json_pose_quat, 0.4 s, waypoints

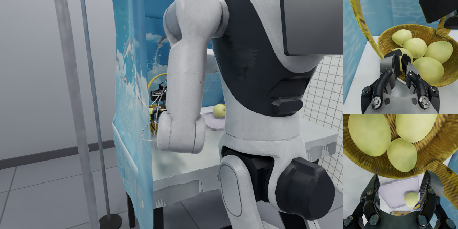R 477 35 110, 18 2 -98, 97 -14 18, 88. L 437 178 108, 98 -10 -15, -10 -99 -1, 0. Camera -563 546 507, 85 -38 -35, -41 -91 0
{"right": {"position": [0.477, 0.035, 0.110], "rotation": [0.051, 0.751, 0.654, 0.075], "gripper": 0.088}, "left": {"position": [0.437, 0.178, 0.108], "rotation": [0.029, 0.758, -0.041, 0.650], "gripper": 0.000}}

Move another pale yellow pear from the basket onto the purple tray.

{"right": {"position": [0.484, 0.053, 0.112], "rotation": [0.051, 0.738, 0.670, 0.059], "gripper": 0.087}, "left": {"position": [0.436, 0.178, 0.105], "rotation": [0.029, 0.761, -0.041, 0.647]}}
